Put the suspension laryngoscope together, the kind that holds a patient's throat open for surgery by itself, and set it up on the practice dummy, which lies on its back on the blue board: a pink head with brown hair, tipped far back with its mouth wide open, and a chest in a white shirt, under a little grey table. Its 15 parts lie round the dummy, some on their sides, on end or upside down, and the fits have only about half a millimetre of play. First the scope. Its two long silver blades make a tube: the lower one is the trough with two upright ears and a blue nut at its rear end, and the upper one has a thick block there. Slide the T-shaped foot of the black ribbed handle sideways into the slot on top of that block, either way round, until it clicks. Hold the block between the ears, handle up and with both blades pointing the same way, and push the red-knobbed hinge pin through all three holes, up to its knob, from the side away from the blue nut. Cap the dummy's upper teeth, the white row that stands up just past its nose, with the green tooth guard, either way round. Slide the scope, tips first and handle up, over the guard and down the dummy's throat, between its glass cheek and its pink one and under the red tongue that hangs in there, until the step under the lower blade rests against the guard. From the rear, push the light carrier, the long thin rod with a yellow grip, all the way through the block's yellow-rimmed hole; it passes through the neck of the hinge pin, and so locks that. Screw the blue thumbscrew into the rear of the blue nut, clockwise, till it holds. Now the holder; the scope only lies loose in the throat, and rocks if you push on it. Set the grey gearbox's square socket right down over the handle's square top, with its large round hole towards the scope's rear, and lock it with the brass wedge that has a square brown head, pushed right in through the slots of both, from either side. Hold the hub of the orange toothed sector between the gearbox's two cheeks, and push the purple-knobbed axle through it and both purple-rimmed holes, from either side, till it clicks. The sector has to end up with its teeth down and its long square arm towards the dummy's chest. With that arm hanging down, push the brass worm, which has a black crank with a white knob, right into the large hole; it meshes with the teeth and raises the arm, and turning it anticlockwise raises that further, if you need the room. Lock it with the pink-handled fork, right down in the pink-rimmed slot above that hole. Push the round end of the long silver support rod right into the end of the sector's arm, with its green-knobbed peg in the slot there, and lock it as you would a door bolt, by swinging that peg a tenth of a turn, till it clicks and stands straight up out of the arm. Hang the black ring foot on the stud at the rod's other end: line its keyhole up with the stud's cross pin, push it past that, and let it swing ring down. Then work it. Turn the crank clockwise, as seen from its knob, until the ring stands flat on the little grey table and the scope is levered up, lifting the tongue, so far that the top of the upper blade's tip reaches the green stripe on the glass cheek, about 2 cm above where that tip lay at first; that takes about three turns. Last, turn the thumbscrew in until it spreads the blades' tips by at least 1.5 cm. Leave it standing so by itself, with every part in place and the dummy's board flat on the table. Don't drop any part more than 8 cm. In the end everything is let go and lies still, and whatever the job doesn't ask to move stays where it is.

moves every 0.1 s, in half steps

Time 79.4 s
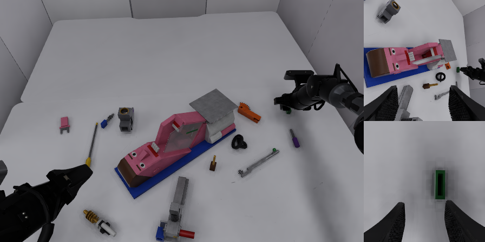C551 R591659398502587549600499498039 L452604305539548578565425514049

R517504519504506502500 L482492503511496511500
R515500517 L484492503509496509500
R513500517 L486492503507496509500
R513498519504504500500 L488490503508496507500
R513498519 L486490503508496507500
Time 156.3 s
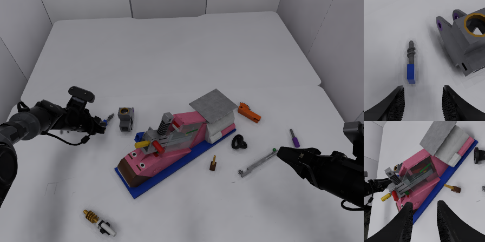C551 R549606318449547572570572502024 L433656379526579555590501456036

L490522519
L493518517
L493514515500496498500
L493512513
L493512513
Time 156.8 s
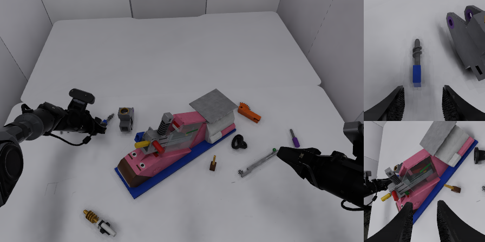C551 R549606318449547572570572502024 L432661381526579555591500458036

L493512513
L495508512500496498500
L497504508
L498500506
L500498504
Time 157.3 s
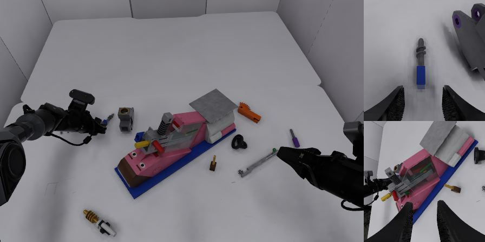C551 R549606318449547572570572502024 L431662382525579555591500459036

L500498504
hold
hold
hold
L503512510
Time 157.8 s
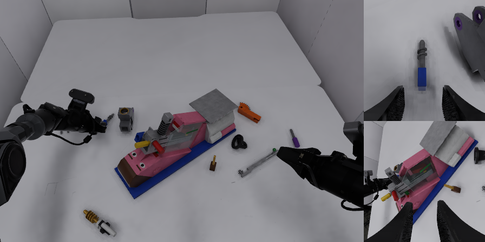C551 R549606318449547572570572502024 L431662383525579556592499460036

L505522516
L507528519
L505520512
L509514511
L511512511
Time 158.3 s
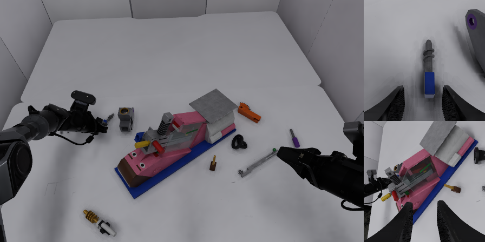C551 R549606318449547572570572502024 L430667386525579556592499461036

L513512511
L513514509
L513514509
L511514511
L510510507
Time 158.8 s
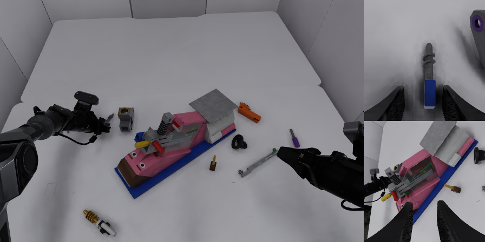C551 R549606318449547572570572502024 L431669388525579556592498461036

L508504503
L508502501
L508500501502502502463
L508500501502502502463
L508502499500504502479
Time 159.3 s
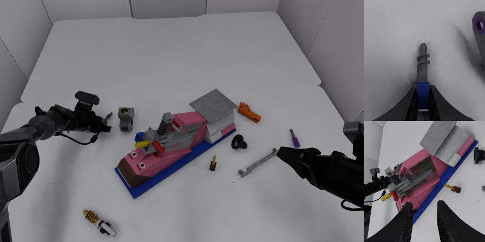C551 R549606318449547572570572502024 L432670389524579557592499462009

L506502496500502502491
L504502496500502502491
L502502496500502502491
hold
hold
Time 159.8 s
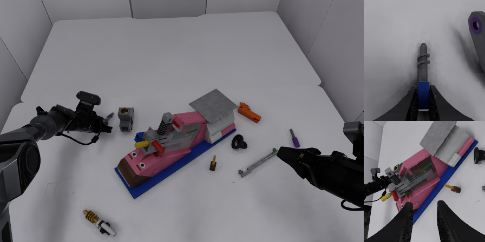C551 R549606318449547572570572502024 L432670389524579557592500461009

hold
hold
L502462494498500500491
L503422490496502500491
L516388477496508502491
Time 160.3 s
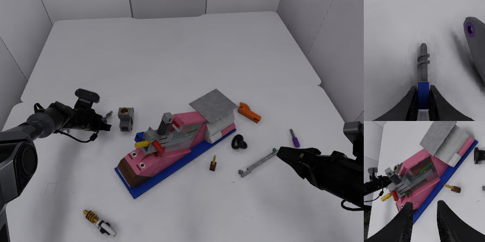C551 R549606318449547572570572502024 L432664387524580555592500460009

L527368468498514506491
L540370455499520510491
L549382442499524512491
L554402422495528516491
L557416410495532518491
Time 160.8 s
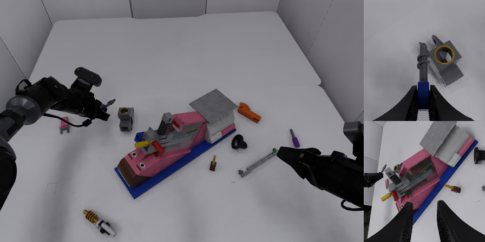C551 R549606318449547572570572502024 L441639377526582551583507445009

L549438410492530519491
L541458415492528519491
L530472424494524520491
L524482424492524519491
L520488419492526521491
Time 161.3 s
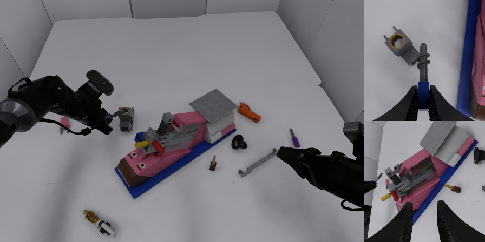C551 R549606318449547572570572502024 L449631360524587542570515430009

L516490429492524519491
L511494431494522522491
L505496436494520520491
L502496442494518520491
L502496452495516516491
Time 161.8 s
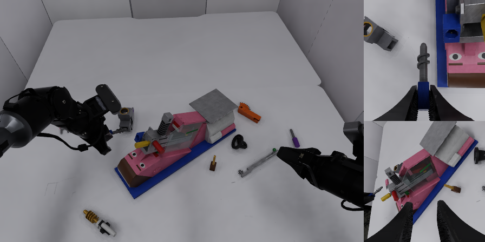C551 R549606318449547572570572502024 L452630346518592536556520420009

L500496470497510510491
L507502485497506508491
L513504493499506508491
L516506497500504506491
L516508499498502506491
